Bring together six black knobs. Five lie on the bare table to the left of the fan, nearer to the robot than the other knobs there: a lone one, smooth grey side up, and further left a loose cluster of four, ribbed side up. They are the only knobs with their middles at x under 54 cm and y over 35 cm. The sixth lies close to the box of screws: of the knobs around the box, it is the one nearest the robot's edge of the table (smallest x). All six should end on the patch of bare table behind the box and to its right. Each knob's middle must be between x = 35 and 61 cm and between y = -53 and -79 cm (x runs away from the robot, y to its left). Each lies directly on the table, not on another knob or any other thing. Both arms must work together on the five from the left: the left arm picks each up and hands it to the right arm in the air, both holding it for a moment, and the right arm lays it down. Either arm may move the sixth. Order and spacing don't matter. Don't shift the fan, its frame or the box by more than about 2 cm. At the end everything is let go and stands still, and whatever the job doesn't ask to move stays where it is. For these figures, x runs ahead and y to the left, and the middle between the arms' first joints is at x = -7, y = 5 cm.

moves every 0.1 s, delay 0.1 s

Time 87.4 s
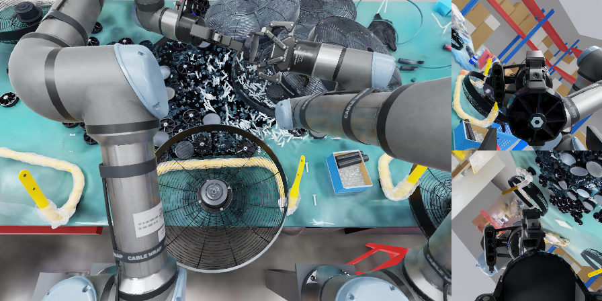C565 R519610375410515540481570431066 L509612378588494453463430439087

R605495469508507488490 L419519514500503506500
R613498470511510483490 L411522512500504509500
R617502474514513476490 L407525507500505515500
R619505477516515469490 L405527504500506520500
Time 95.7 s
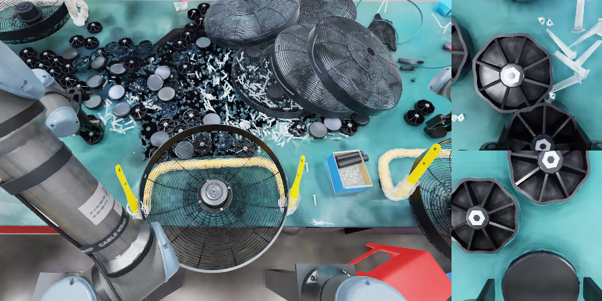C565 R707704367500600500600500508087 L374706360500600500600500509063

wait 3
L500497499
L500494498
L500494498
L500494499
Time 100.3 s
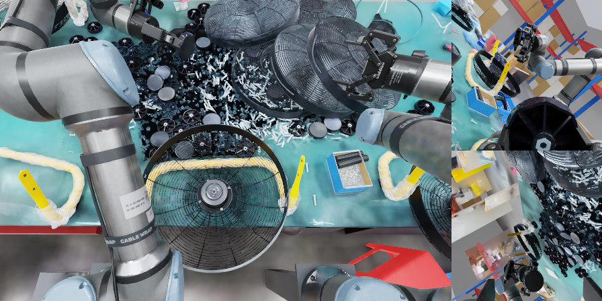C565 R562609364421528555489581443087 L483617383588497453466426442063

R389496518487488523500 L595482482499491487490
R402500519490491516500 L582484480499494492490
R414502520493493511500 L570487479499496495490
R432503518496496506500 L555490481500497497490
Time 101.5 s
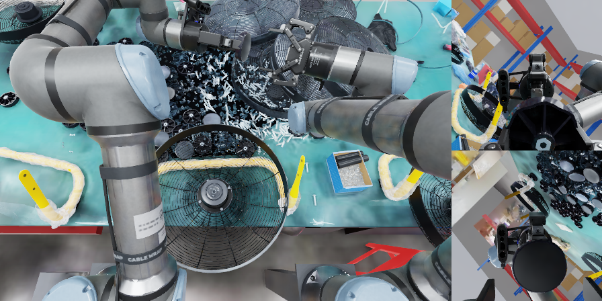C565 R523609373411516543479570432087 L516611376591486460463430439063

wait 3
R494501501
R487503502
R476505507500499499500
R467506511
R466506513
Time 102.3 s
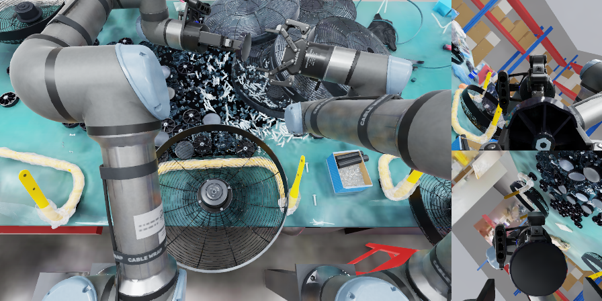C565 R519610374411516543480570432087 L516611376591486460463430439063

R467506513
R474505511
R479504509
R486502506
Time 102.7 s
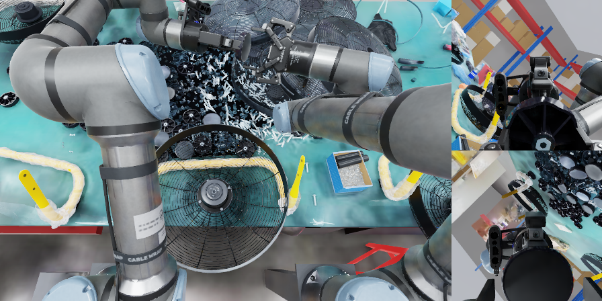C565 R512611377411517542481570431087 L516611376591486460463430439063

R492501503
R495501502
R498500501
hold
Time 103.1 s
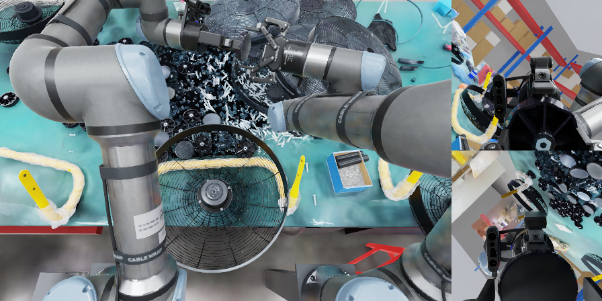C565 R510611377411517542481570431087 L516611376591486460463430439063

hold
hold
R500500500499500500460
R500500500499500500460
R499501500499500500460
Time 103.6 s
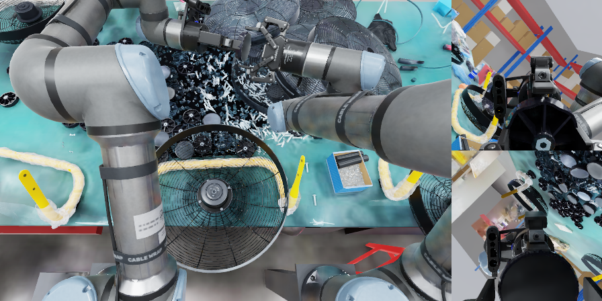C565 R510612377411517542481570431087 L516611376591486460463430439063

hold
R499499500500500500460
R499500499500500500460
R499500499500500500460
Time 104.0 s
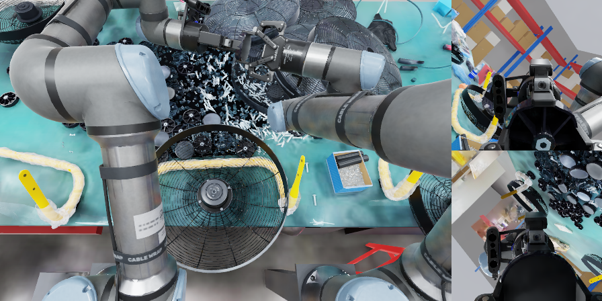C565 R510612378411517542481570431067 L516611376591486460463430439063

R499500499500500500460
L500499500500500500525
R500499499 L500499500500500500525
R508498495 L491501503500500500525
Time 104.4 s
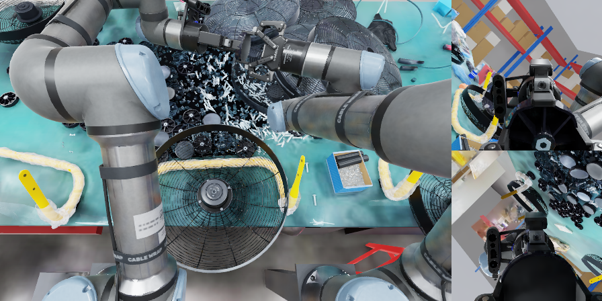C565 R509612378411517542480570431067 L516611376591486460463430439063

R517497491 L483502507500500500525
R537495483 L462506513499501501525
R555492477501500499490 L443510518499501501510
R575492472504502495490 L421515520497503504500
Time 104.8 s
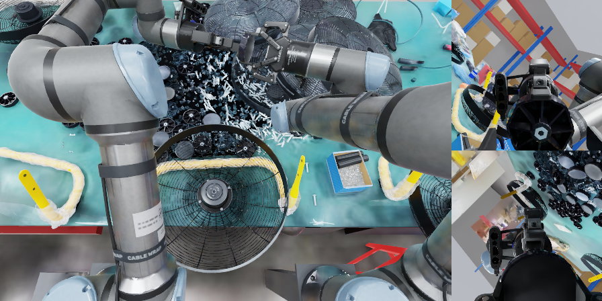C565 R515611375411517542481570431067 L510612378591486460463430439087

R591493469506504492490 L404519521496505507500
R603496469511507484490 L393524518493509515500
R611499471515509477490 L386527515490511523500
R615504475519510467490 L382531510488511533500
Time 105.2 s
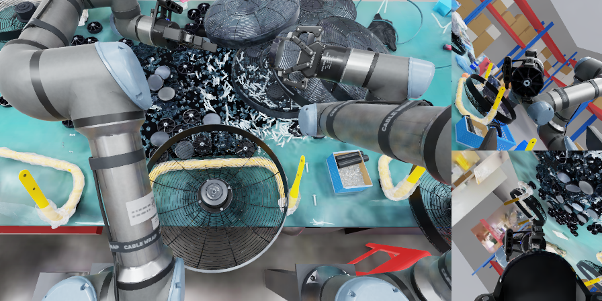C565 R537610369414522547484575436067 L487617382589491456465425444087

R618508478521510460490 L381534507486510541500
R619513483520507453490 L381537504485506548500
R620517487518505449490 L382538502485501553500
R620522491515500446490 L386537499486494557500
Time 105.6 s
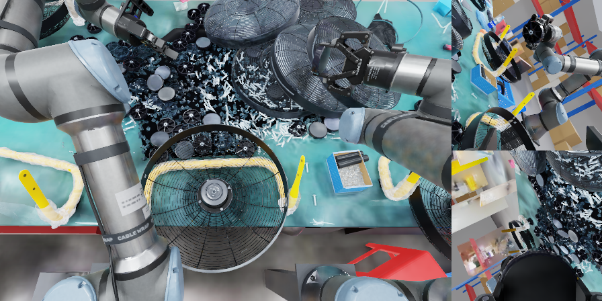C565 R565612366429539559508587451067 L459626383584515448489410457087

R620525494511497444490 L390537498487489558500
R620527497507491444490 L395538496488482558500
R619530500503487444490 L400537495489477557500
R618534502499482445490 L405537495490472556500
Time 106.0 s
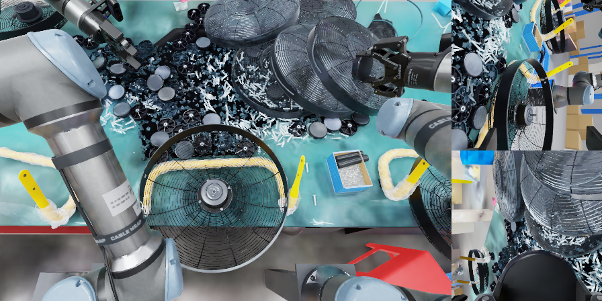C565 R594618366451562562548578460066 L433635382573548452536412468087

R616537504495478447490 L409537494492468554500
R614543505491473450490 L414538493494464552500
R612548506487470452490 L417538493495461550500
R608555507483466456490 L421538492497458547500
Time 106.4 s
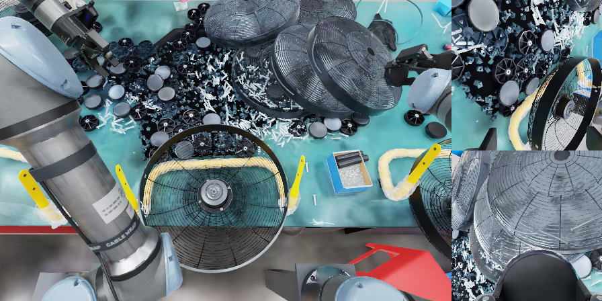C565 R621628368473581552583547470066 L412645381557574464577437489087

R605561508479463460490 L424539492499456546500
R598569508476459465490 L427540492501453543500
R593576508474457470490 L430542491503451542500
R583585507474458477490 L430548490506450539500
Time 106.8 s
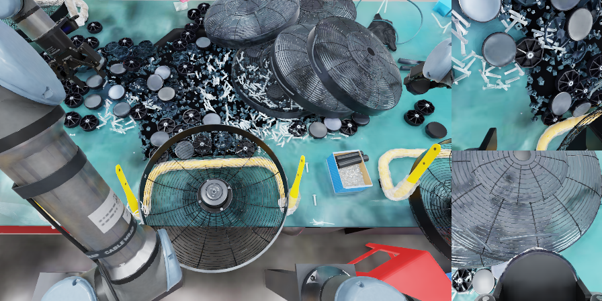C565 R646643370489594531599513494066 L393655379535592480593470522087

R575593506475460482490 L430553490508449538500
R561597505479468488490 L432562489508454532500
R549598504483475492490 L435569489508459527500
R535590503489483496490 L448570490507470519500
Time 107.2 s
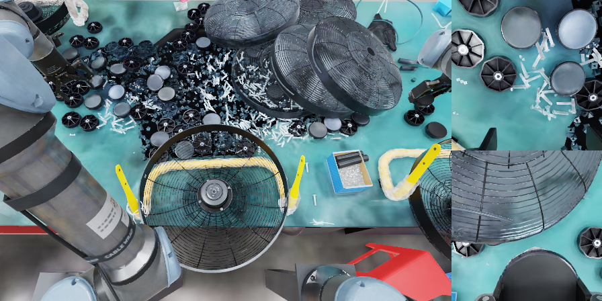C565 R663665372497599510597500524066 L377669377510599494582495557087

R524582502493490498490 L459570491505480512500
R515566501496494499490 L473560493503488507500
R509554500498497499490 L483550495501494504500
R506536500 L491534497501497502500
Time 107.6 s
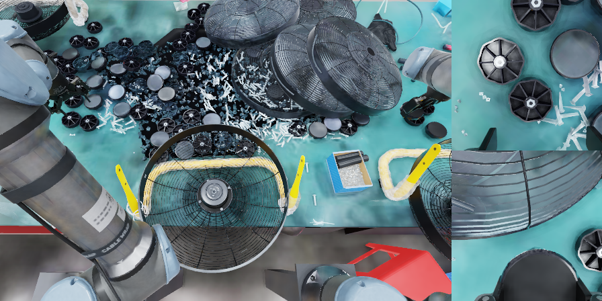C565 R668683373499600504595500532066 L367685375501600499572500570087

R503523499 L496521498
R502513498 L498511498
R501507498 L499506499
R501504498 L500503499
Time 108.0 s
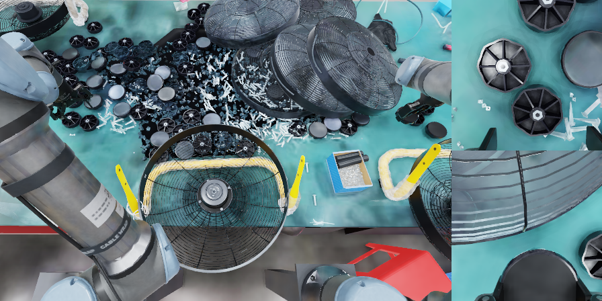C565 R669688373499600504594500533066 L366690374500600500571500571087

R501503499
R501502499
hold
hold
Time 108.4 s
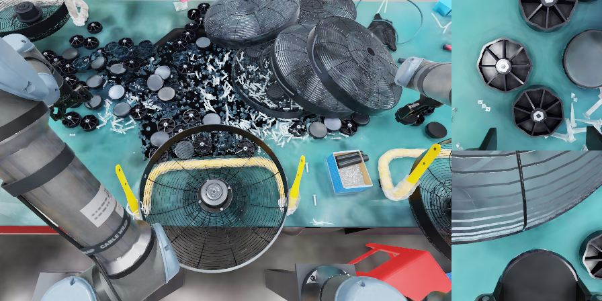C565 R669689373499600504594500533066 L366690374500600500571500571087

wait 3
R500507500 L500506500
R500515499 L500514500
R500529499 L500527500
R499540498 L500540500
R499542498500501501490 L500542500
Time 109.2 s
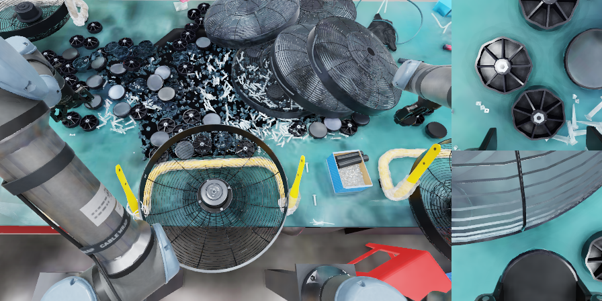C565 R669693373499600503594500533066 L366694374500600500571500571087

R499540499 L500540500
R499532499 L500533499
R499525500 L500526499
R500517500 L500518499
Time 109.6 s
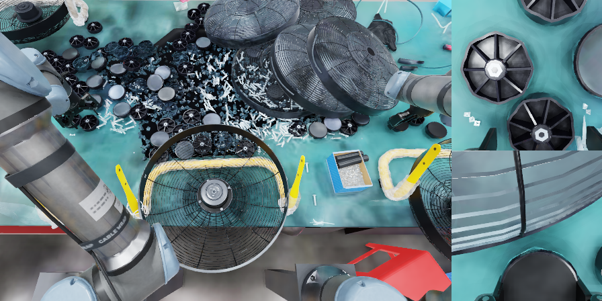C565 R669702372499600503595500532066 L366703374500600500571500571087

R500510500 L500511500
R500506500 L500507500
R500503500 L500504500
L500503500
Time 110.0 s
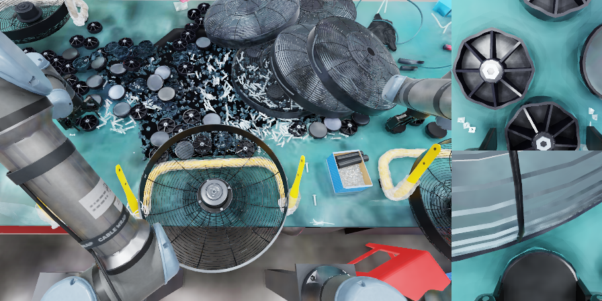C565 R669704372498600503595500532066 L366706374500600500571500571087

hold
hold
hold
hold
